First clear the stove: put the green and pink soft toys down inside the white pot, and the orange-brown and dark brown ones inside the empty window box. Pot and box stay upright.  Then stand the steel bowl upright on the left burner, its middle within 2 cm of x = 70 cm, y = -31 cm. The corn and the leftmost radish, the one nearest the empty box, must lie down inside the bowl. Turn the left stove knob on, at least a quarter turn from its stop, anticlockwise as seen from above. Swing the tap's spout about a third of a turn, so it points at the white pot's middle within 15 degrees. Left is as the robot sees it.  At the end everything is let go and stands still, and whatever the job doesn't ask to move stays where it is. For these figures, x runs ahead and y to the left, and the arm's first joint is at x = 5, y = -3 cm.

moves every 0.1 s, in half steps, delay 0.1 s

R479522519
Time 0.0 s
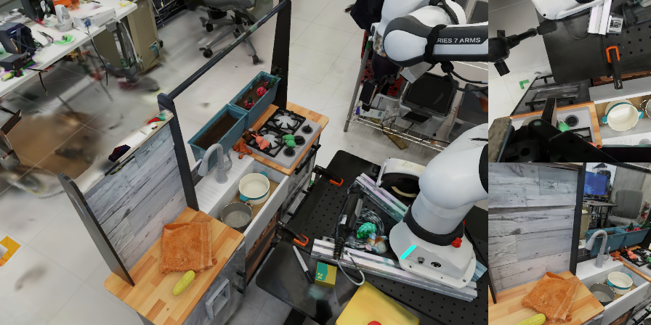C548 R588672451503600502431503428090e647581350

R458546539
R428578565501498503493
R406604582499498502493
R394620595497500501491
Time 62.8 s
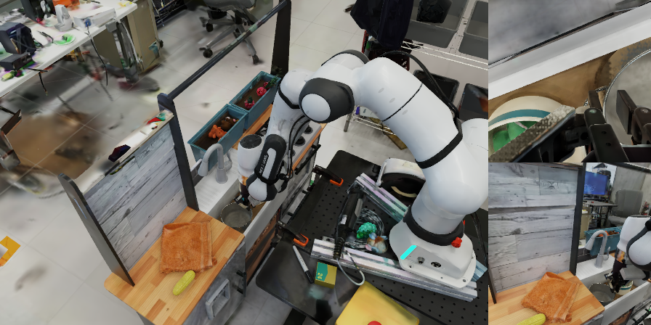C548 R504797450501600498420499440021e551635424

R488522514
R490522513
R494520510
R495516507
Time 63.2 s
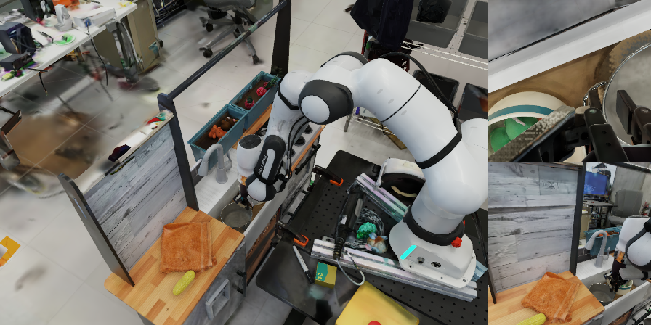C548 R502799451500600499420499440021e550637424

R497510503
R497502501
hold
R500494500
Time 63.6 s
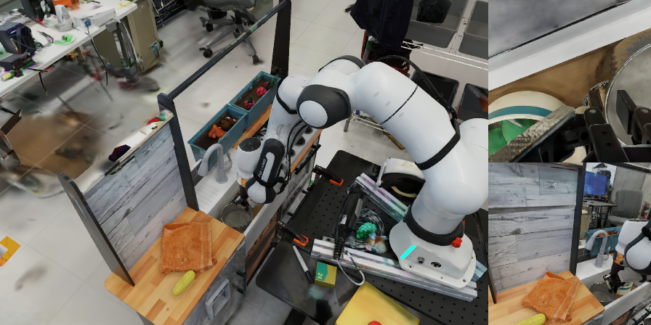C548 R502801452500600500420500440021e550639423

R502494501
R503496499
R503496499
R503496499
R503496499
R503496499
R503496499
R503496499
R503496499
R503496499
R503496497
R503496497
R503498497
R503498497
R503498497499500497478
R503498497499500497478
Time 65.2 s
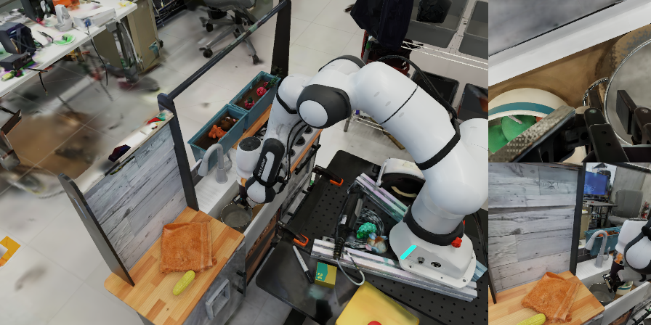C548 R502800452499600500420500440019e550638423

R503498497499500497481
R501500498501500498492
R501500498500500500494
R501500498500500500494
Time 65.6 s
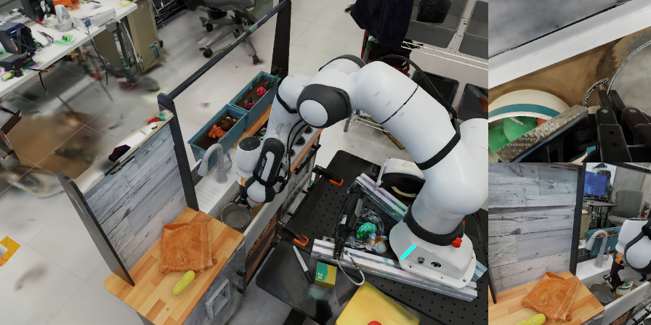C548 R502800452500600500420500440005e550638423

R501500498500500500494
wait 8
R502494496500512500494
R506488492500524500494
R506466492500522500495
R502444494502516501494
R497418501502510501495
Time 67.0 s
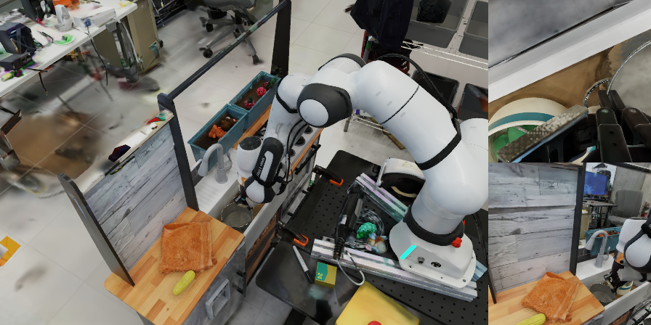C548 R503798450500600499416500446005e550634422

R498398506502506501494
R496364509502502501495
R495338513502500501495
R503322529504498502495
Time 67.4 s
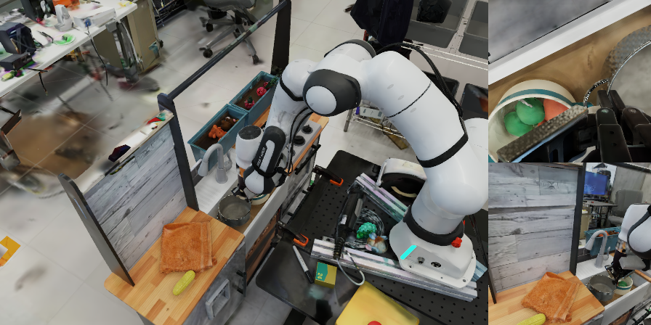C548 R500782452499600500415499447005e554622420

R511316546504496502495
R537352584503494503495
R558392621501492503495
R577442650501492503495
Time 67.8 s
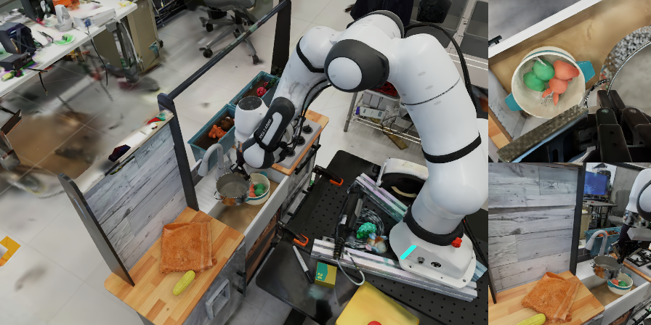C548 R502758462497600503416499445005e563606419

R581478665500492504495
R573500669502490505495
R562506670502490505495
R550510674502490505495
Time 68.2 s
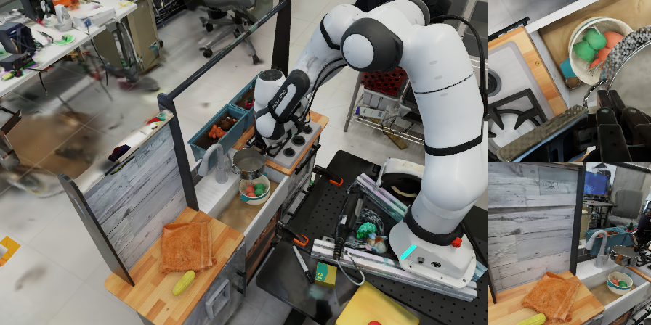C548 R518753486496600504418499443005e573604428

R545514679501490507495
R544518682503490508495
R546520688503490508495
R541524675503492508495
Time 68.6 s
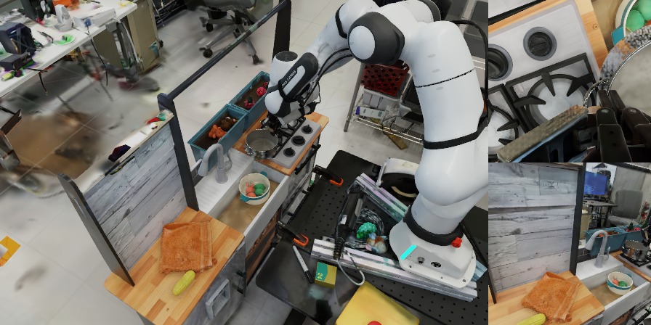C548 R528752510494600505420498439005e580609437

R533528661502494505495
R516544634502496505495
R503560614
R489572584
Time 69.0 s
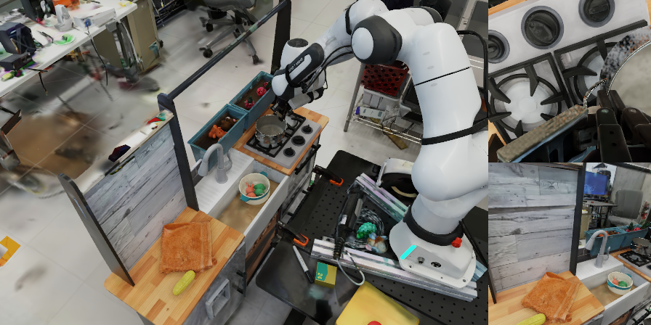C548 R535755528493600505422498438005e585617445

R484576565
R485570548
R487558538
R491540533
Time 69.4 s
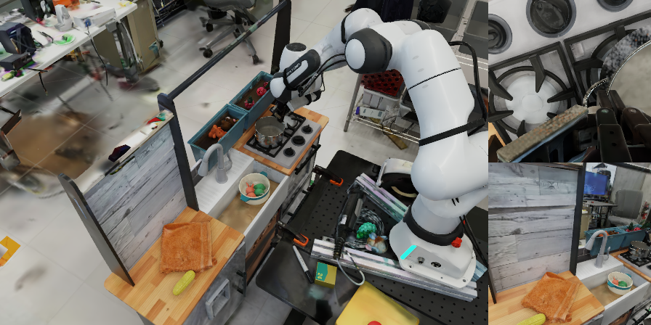C548 R534763532492600505422497437005e584626448

R493526532
R494516530
R495512528
R496512524
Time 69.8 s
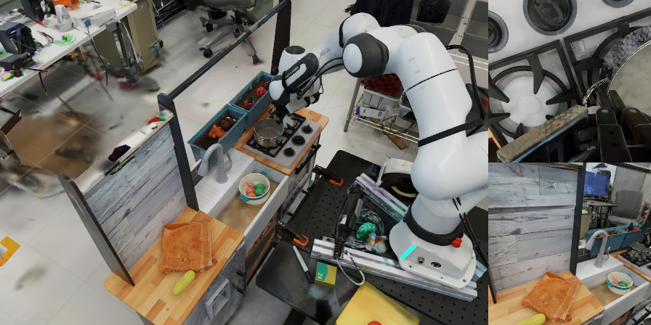C548 R533765533492600505422497437005e584629449

R499514523
R500514522499500502518
R501510518499500502518
R501504513502500501517
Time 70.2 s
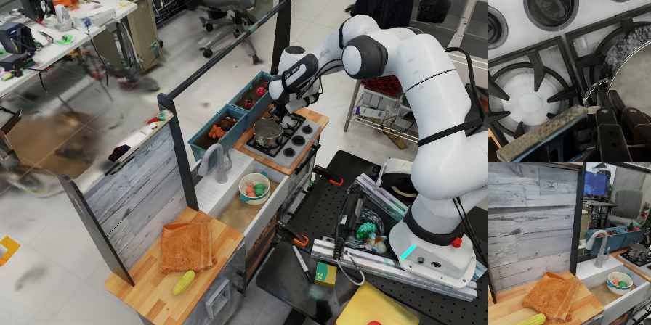C548 R533766535491599505422496437016e584631450

R500500506502500501508
hold
hold
hold
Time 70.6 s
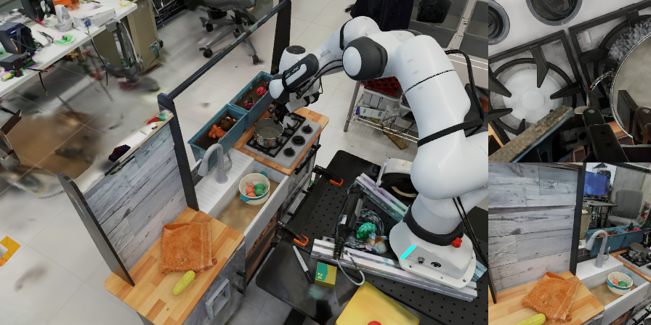C548 R533767536490599505422495437024e585632451

hold
R503498497
R503498497
R503498497
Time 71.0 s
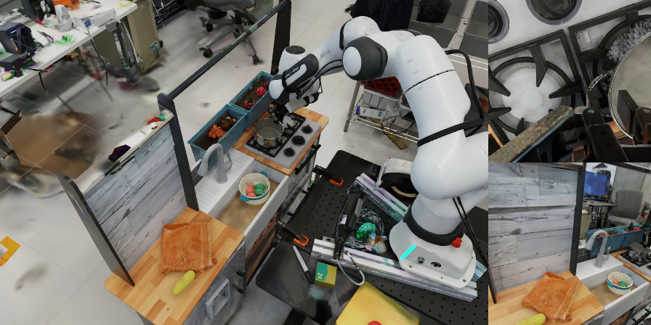C548 R533767536490599505422496437024e585632451

R503498497
hold
R503498497
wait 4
R502496501
R502496501
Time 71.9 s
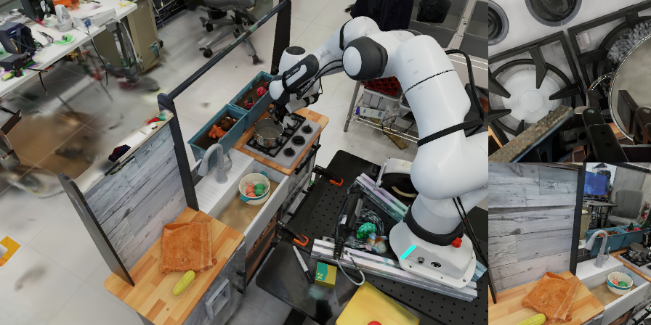C548 R533767536490599505422496437024e585632451

hold
hold
hold
hold
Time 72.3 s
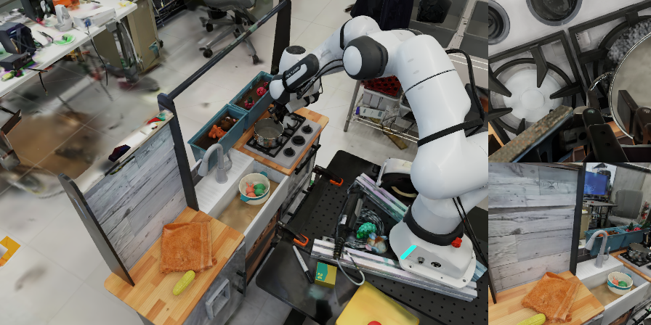C548 R533766536490599506422496437024e585631450

hold
R499468497
R496434494
R483420458499492497500
R470418421499486497500
R450442369497470497500
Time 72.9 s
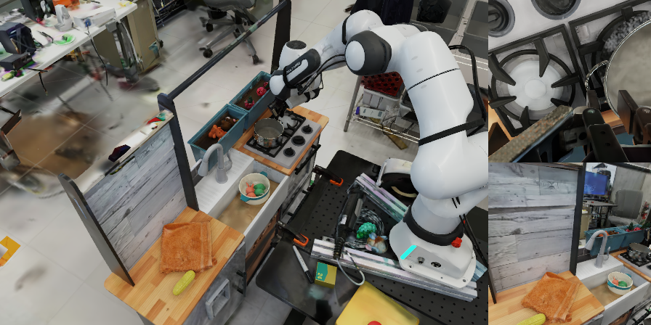C548 R532758535490599507424497436024e584624448

R438466334498460495500
R435482317500452496500
R435490316500446496500
R438490319499444497506
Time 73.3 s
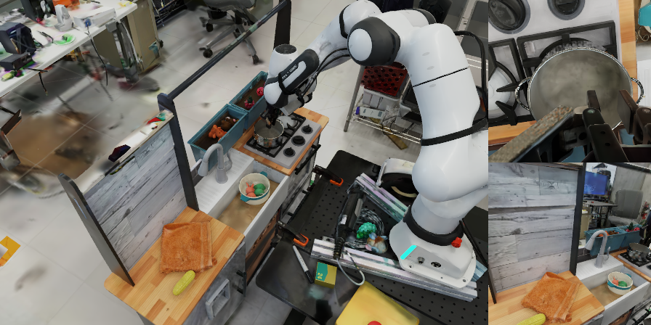C548 R521755510492600504438498422024e581613440

R440486326501444498506
R437486332503444499507
R433486336503444499500
R428488338503444499500
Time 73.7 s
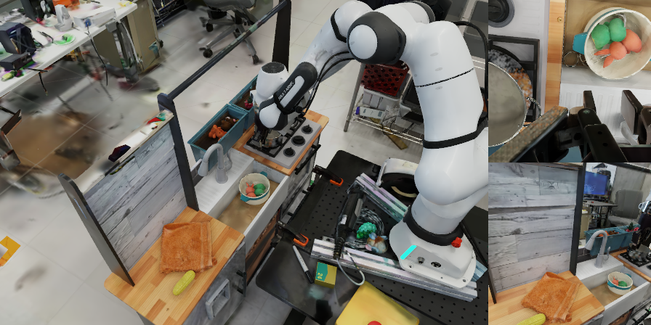C548 R510754483493600502461499408032e576606432

R425490341503444499500
R421492346503444497500
R417496349503444497500
R411498353503444499506
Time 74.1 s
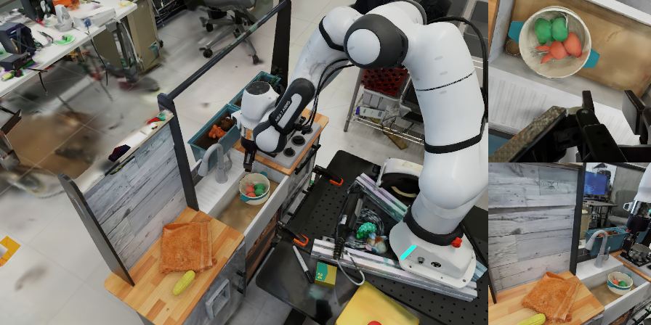C548 R499754457495600500487500401032e570603424

R409500354503444499506
R406500355503444499506
R405504357501444498500
R403508356502444496500
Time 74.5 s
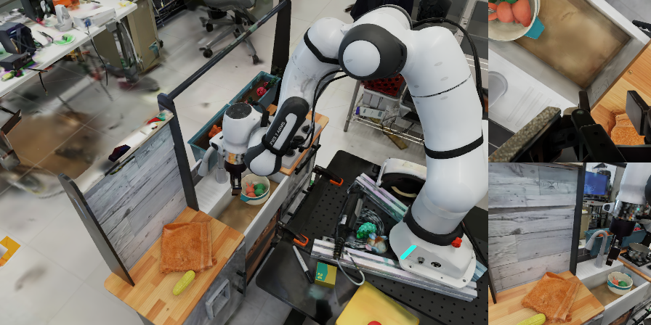C548 R487754432495600500515501401039e563603415

R400512359502444496500
R393516361502444494505
R388520361502444494505
R385522360500444494506
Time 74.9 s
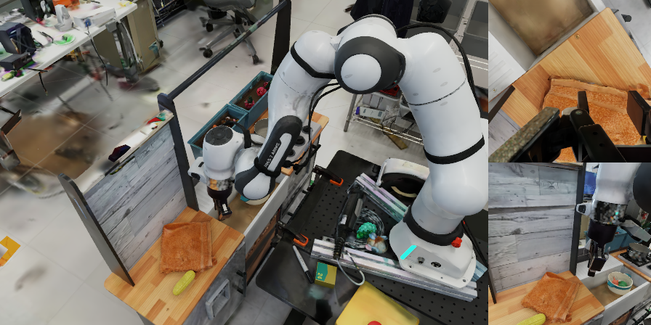C548 R475754408497600500541501409044e556605407

R383524359500444496500
R381528358500444496500
R381532358500446496500
R391568375502446496500
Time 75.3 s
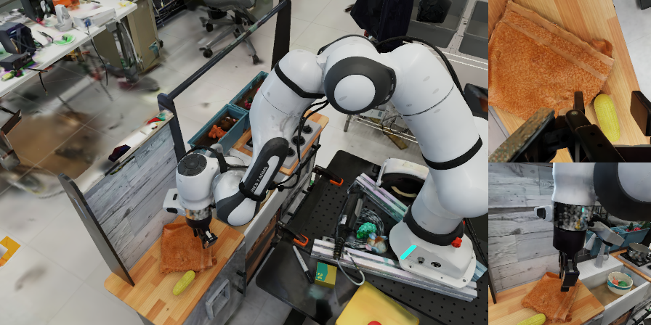C548 R462755384499600500565501424046e548612399

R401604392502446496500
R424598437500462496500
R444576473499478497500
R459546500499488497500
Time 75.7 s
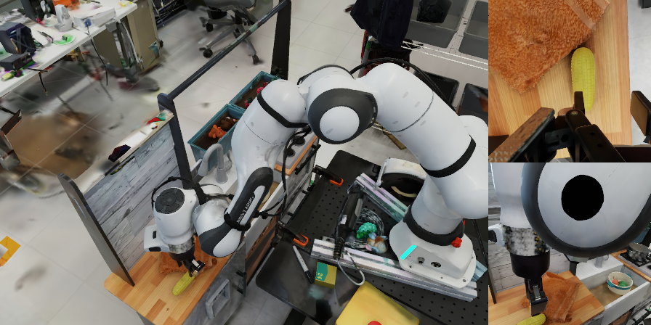C548 R454765369500600500579500439046e542623393

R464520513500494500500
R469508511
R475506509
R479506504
